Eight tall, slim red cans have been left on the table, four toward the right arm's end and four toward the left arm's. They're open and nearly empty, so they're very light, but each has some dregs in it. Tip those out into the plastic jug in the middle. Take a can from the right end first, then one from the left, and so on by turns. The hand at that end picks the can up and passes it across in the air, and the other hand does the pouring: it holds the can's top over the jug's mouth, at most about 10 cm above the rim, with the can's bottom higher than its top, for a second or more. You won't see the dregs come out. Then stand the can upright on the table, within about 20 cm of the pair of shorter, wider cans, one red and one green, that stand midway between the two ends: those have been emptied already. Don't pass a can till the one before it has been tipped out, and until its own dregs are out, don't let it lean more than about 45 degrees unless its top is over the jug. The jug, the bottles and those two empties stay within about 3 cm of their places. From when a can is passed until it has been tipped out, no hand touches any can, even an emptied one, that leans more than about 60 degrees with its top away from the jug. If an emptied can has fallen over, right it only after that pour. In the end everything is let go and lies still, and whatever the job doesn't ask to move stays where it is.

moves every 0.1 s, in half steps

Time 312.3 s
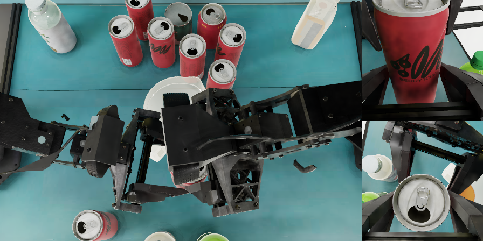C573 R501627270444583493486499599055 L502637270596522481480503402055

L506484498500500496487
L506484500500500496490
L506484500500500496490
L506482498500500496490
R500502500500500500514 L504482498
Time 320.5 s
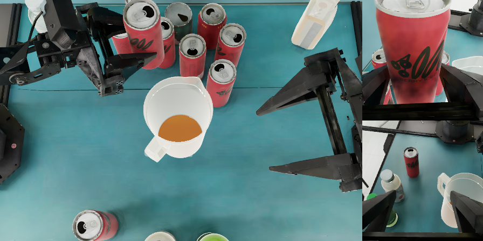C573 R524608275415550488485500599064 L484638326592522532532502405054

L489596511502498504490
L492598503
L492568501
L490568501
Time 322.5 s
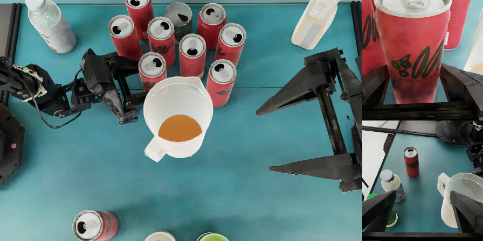C573 R524608275415550488485500599064 L484684328592523533533504406054

L490520499
L492512499
L492508499
L490508497
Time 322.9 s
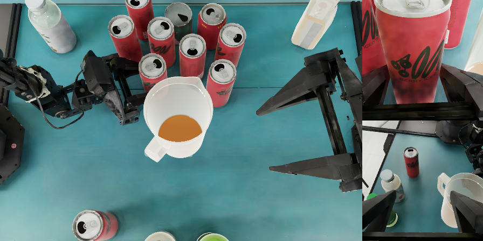C573 R524608275415550488485500599064 L484685328592522533533504406054

L490510497
L490510497
L488510497
L490508497
L490508497
L492506497500498504514
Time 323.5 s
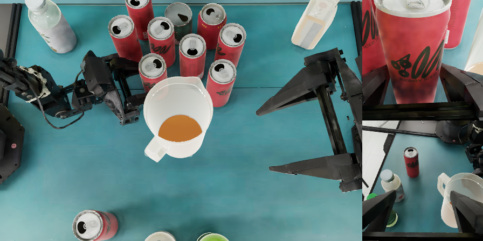C573 R524608275415550488485500599064 L484685328592522533533504406055

L492506497500498504511
L496502498500500502508
L502496498
L504494498
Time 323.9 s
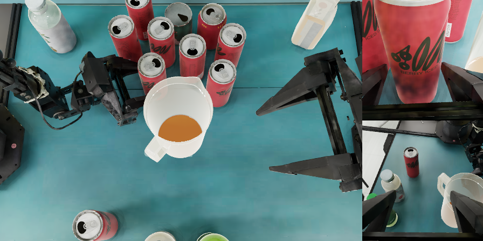C573 R524608275415550488485500599064 L482687328591525534534504406064

L504494498
L504494500
L502496500
L502496500
L502496500
L502496500
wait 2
L478480492498500506500
L457462485495500512500
L446450472495502516500
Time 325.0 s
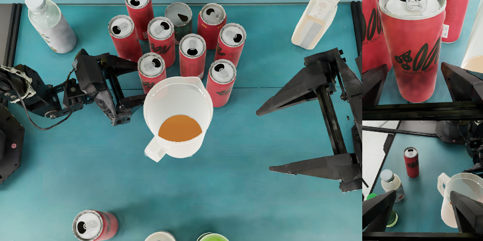C573 R524608275415550488485500599064 L478682326590528533533504406064

L447448462493504518500
L449450458493506518500
L459450451495510518500
L468452446495514518500
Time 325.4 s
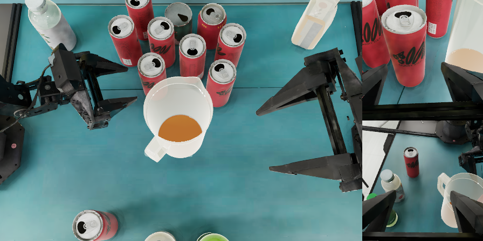C573 R524608275415550488485500599064 L471671319589536528529503404064

L474452440495516518500
L485470457497512514500
L485470457497512514500
L487460455497514516500
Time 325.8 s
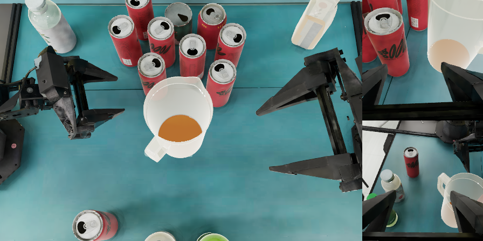C573 R524608275415550488485500599064 L467665312588543521522503403064

L494466466497512510500
L497460464497512510500
L495452456497514512500
L497456462497512510500
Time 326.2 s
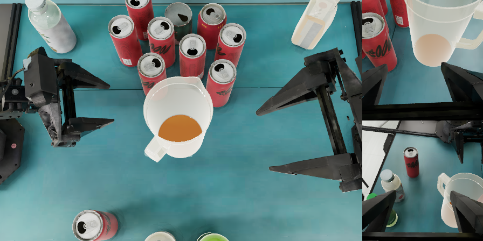C573 R524608275415550488485500599064 L464657304586550512513502401064

L495454458499514512500
L493448453499516512500
L499460464499514510500
L497460460499516510500
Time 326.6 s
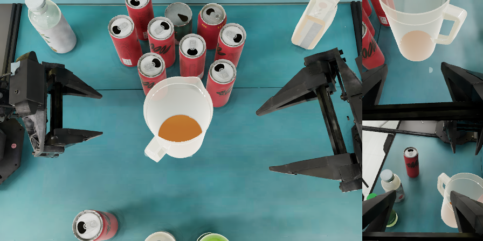C573 R524608275415550488485500599064 L462650296583555504504502400064

L493454451499518514500
L489444437499522516500
L485456427501526518500
L482470422501528520500
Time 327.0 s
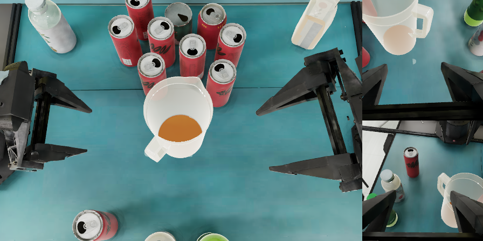C573 R524608275415550488485500599064 L458643286578563493490501401064

L487480435501524516500
R490524497497500508500 L487498437503526516500
R480550497497500516500 L485512433503528518500
R480556495497500516500 L489518437503526516500
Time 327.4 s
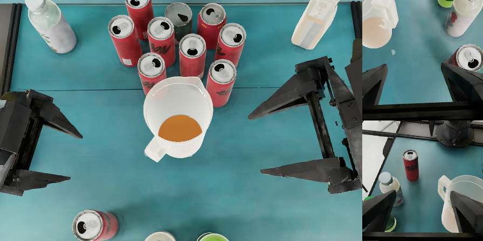C573 R522612274412546487485500599064 L454643275569570482474501403064

R478560494495500518500 L489530437503524516500
R476568492494500522500 L490542439505524516500
R475572492494500522500 L488548439507524517500
R484550493497498516500 L491542455505518512500
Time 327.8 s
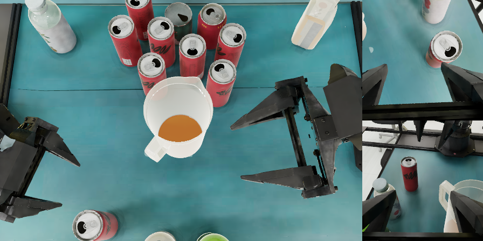C573 R517623274407534487486501599064 L451649265561575474460500408064

R488542493497498512500 L492538465505514510500
R488538495497498510500 L494536468505512510500
R488538495497500510500 L492536467505512510500
R490532495497500510500 L494532471503510510500
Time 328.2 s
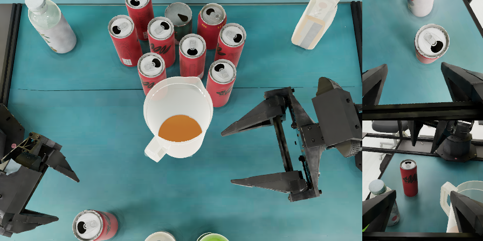C573 R514629273405528486486501599064 L449653259556578471453501412064

R494528496497500508500 L496528478503508508500
R496522496498498506500 L497526484503506508500
R496518494 L497522484504506506500
R496516496502498504500 L497522486504506506500
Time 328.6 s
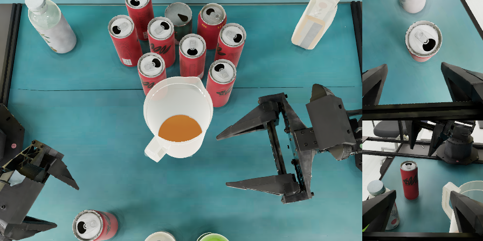C573 R513633273404524485485501599064 L449656257553579470450500413064

R496516498500500506500 L497522484504506506500
R498518498 L499522484503506508500
R500514496 L499518488504504506500
R502508496 L500512494
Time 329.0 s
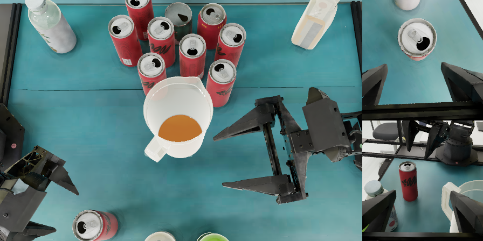C573 R512635273403522486486501599064 L448658255551580469448500415064

R502506496 L502510494
R504504496 L502510496
R504504496 L502508496
R504504496 L502508498
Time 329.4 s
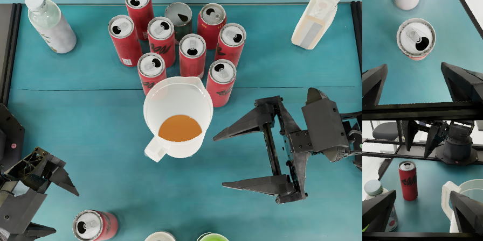C573 R512635273404522486486501599064 L448659255550581469448500415064

R502500496 L502506498
R502500496
R502498496
L502496498
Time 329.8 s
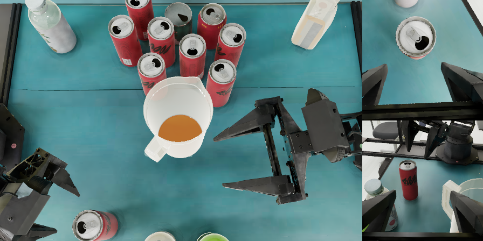C573 R512636273404522486485501599064 L448660255549582470448500415064

L502496500
L502496498
L502496500
L502496498
L502496498
hold
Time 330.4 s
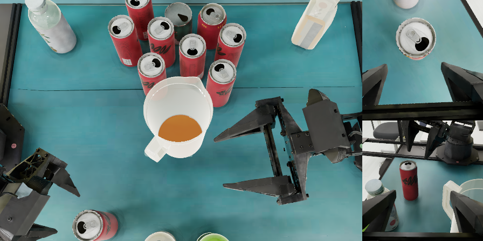C573 R512635273404522485485501599064 L448659255550581470448500415064

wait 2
L511520493
L519540487
L525554484
L523562486
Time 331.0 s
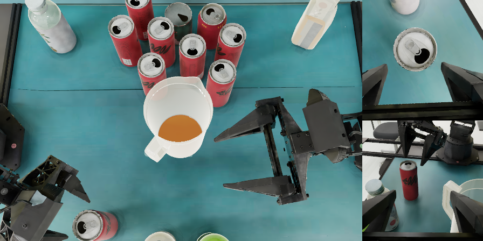C573 R512635273404522485485501599064 L452664252550581469448500415064

L519558487
L517552489
L511544493
L508538495
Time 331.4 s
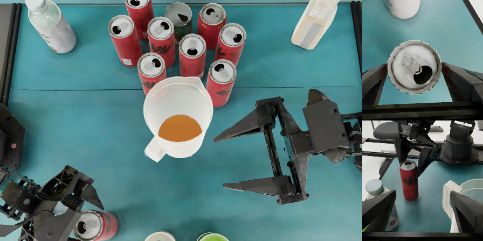C573 R512636273404522485485501599064 L457671249550581470448500415064

L502530498
L500524502
L496514504500502502479
L494512506500502502479
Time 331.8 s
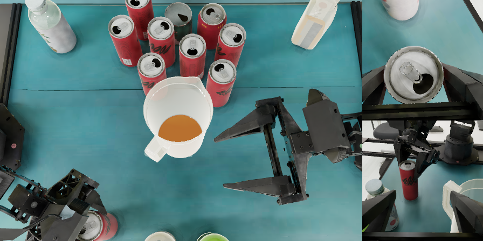C573 R512636273404522485485501599064 L458674248550581469447500415055

L493508508500500502488
L493508510502498502489
L493510510502498502489
L493510510502498502489
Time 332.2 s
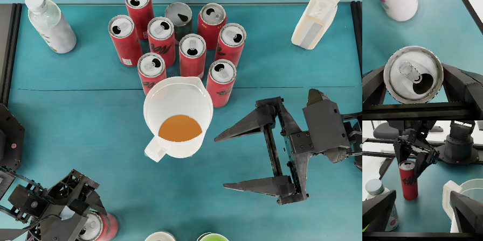C573 R512636273404522485485501599064 L458674248550581469447500415055

L493496508
L493484508
L503464508
L515444509500494500490
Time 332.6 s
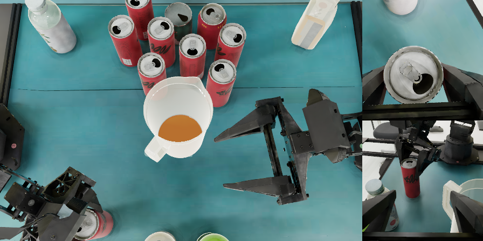C573 R512636273404522485485501599064 L456672249548583470447500415055

L539420513498490496490
L553410518498486496490
L574404529498480496490
L588400536498478496490
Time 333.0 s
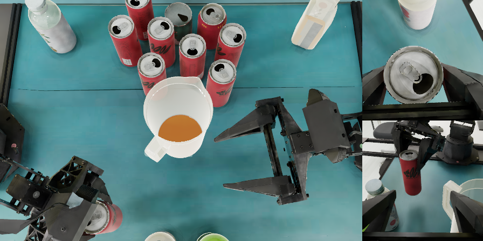C573 R512636273404522485485501599064 L465659253550583474454500411055

L597400541498476496490
L601402543498476496490
L603400544498478496490
L603398546498478496490
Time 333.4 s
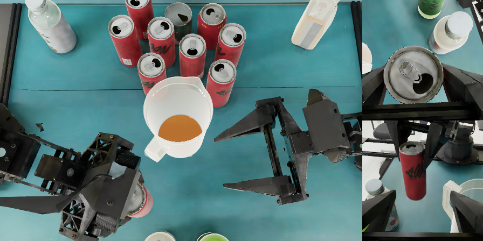C573 R512636273404522485485501599064 L482644260553583481466500406055

L597400543498480496490
L593402543498482496490
L583410538498486496490
L576416536498488496490
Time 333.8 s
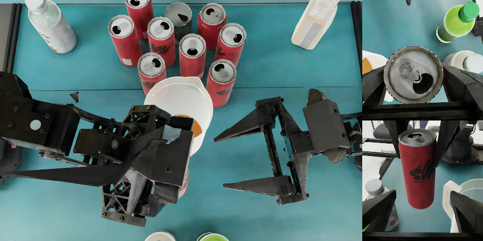C573 R512636273404522485485501599064 L497631267554583486475500403055

L547440521498492496490
L521462510500496496490
L508472503
L504476500498500494490
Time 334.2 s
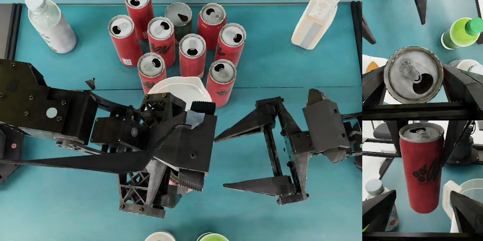C573 R512636273404522485485501599064 L501628269554583487477500403055

L504476500498500494490
L502476500498500494490
L502478500498500494490
L500484502
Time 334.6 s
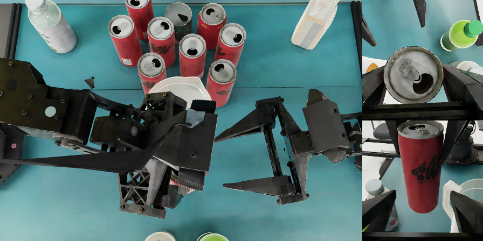C573 R512636273404522485485501599064 L501627269555583487477500403055

L500488502
L500488502
L500492502
L498496502
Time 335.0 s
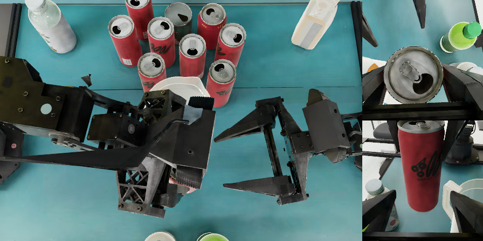C573 R512636273404522485485501599064 L501626269556582487477499403055

hold
hold
hold
hold
R480500497
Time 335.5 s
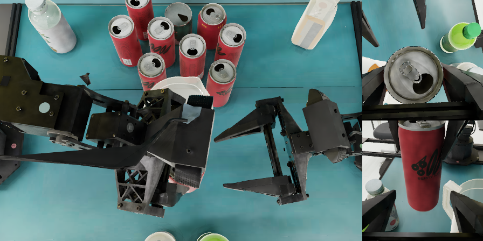C573 R512636273404522485485501599064 L501625269556582486477500403055

R463498491
R447498488
R439498488
R445500488
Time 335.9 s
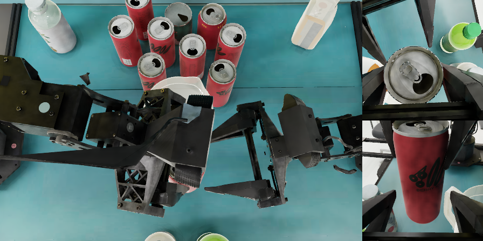C573 R505637271404523486486501599064 L501625269556582486477500403055

R451500488
R463498491
R470494494
R480492495500498504479
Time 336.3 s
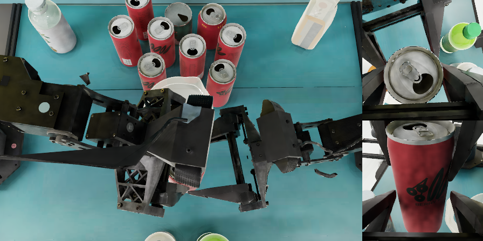C573 R499639270404523485485501599060 L501625269556582487477500403055

R488488497500498504479
R492488499500500504487
R492488499502500504488
R492488499502500504488
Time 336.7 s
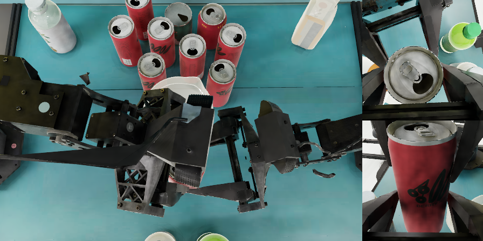C573 R499639270404523485485501599056 L501625269556582486477499403055

R492488499500500504488
R494490500 L502502498502500500514
R496492500 L502502498502500500511
R496492500 L502502498500500500508
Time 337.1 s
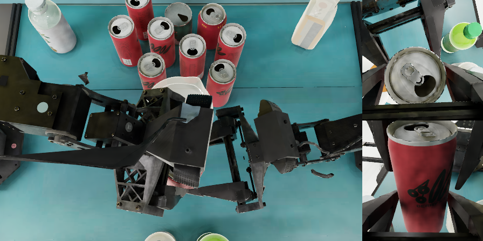C573 R498637270403521485485501599056 L501625269557581487477500403063

L502504498
R502504500 L500504496
R502504500 L500504498
R502504500 L500504500
R502504500 L478484502500500498500
R502504500 L455464507500500496500
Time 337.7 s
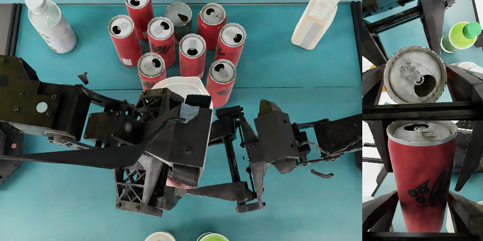C573 R498637270403521485485501599056 L500624270557581487477500403064

R502504500 L449456508
R500504502494502498490 L443448510497500488500
R500506504486504495490 L437448509495500482500
R498506506484506495490 L441452510497500482500
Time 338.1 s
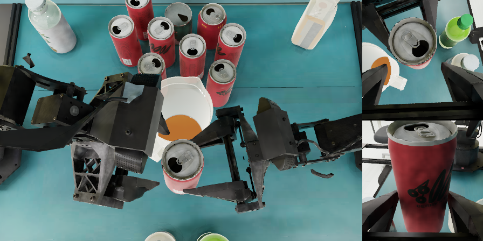C573 R498637270404522485486506599056 L490616271563577486477500403064

R495508510474508494490 L447456510496500474500
R493508514466510494490 L449462508494500468500
R491508517460512495490 L453462507493500461500
R491508519460514495490 L460466505493500461500
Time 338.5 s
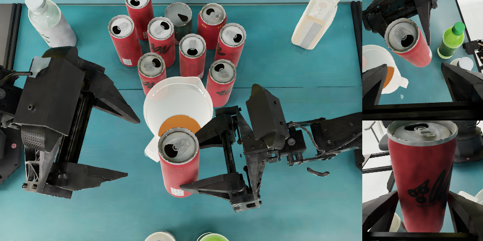C573 R497639271404523486492527596056 L481608273577562484478501402064

R491506517460514495490 L468476504494500468500
R491508517460514495490 L472484504496500474500
R491504517460512495490 L484496501497500486500
R491502519460512495490 L494502498498500494500
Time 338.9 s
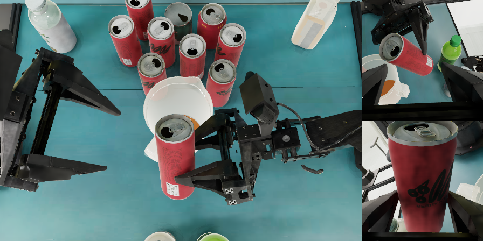C573 R496640272404523488501551586056 L477604274585549483479502402064

R489498519460514495490 L502508496
R487494517460514497490 L504510496
R487490517460512497490 L502508496
R487488519460512497490 L502510496
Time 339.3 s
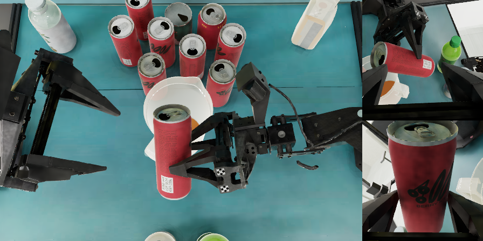C573 R494640274403523489510572569056 L477604274586549483479502402064

R487486519462512497490 L502508496
R487484519462514497490 L502508498
R487482515464512497490 L502504500
R487482515468510500490
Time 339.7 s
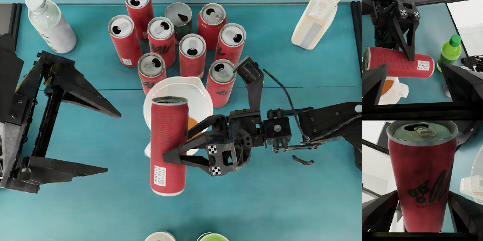C573 R492638276403523490516586548056 L477605274585549482479502402064

R489486515474508500490
R489486513476508500490
R489482513476508498490
R489480513476508498490
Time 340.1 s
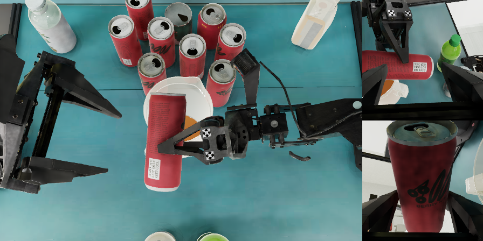C573 R491636277403523491520593531056 L477605274585549482479502402064

R493486512444514496490
R495488508410522495490
R498492504394524494490
R498492502392524494490
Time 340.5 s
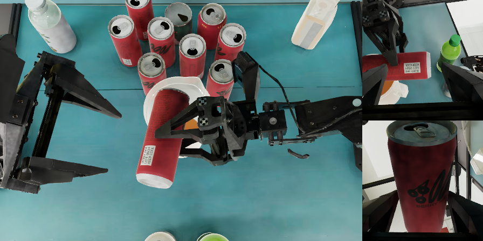C573 R490633278403522491524593473056 L477605274585549482479502402064

R498494502434514497490
R498496502476506500490
R498496502
R500496502
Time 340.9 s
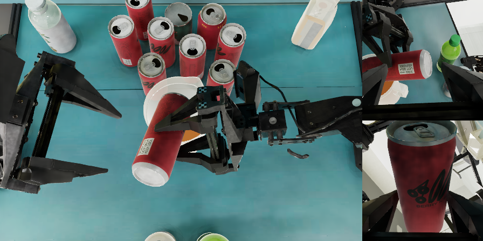C573 R490633278403522491523585453056 L477605274585549482479502402064

hold
hold
hold
hold
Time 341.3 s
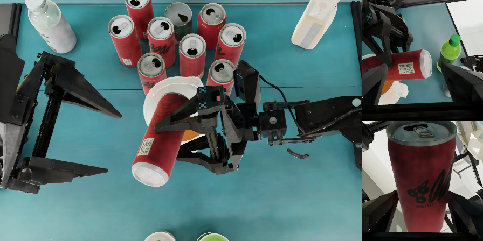C573 R490632278403521491523586454056 L477605274585549482479502402064

hold
hold
R500498500540492503490
R500498500578484506490
R500498500606478508490
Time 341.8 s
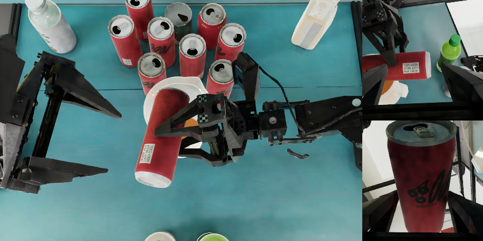C573 R490634278403522492523596487056 L477605274585549482479502402064

R500498500616476508490
R498496500620474509490
R498494498620474509490
R517482519582486506490
